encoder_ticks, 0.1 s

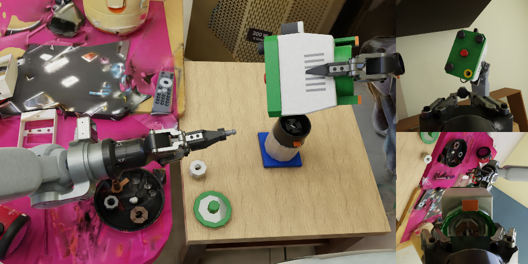R joints -112 -12 82 114 -49 41 14, 429 -99 336, 23 86 -45, -49 51 71, 80. L joints 153 30 -72 -100 -132 13 72, 360 56 251, 8 -96 26, -20 24 95, 19. Camera 3 205 869, 50 -16 -85, -9 -99 14
777,1910,2982,3349,1495,2517,2203,80,3785,2386,1229,916,548,2201,2871,19

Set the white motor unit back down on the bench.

712,1862,2974,3292,1411,2497,2388,40,3785,2386,1229,916,548,2201,2871,0
